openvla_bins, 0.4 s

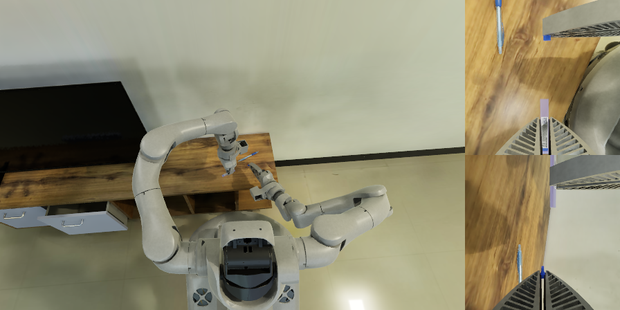R 96 53 1335, -43 -53 73, -19 -74 -65, 3. L -18 83 1296, 1 51 86, 47 76 -45, 9. Camera 1264, -2 -52 -86

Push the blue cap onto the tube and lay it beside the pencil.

127 126 125 150 119 134 0 148 120 132 128 128 128 8
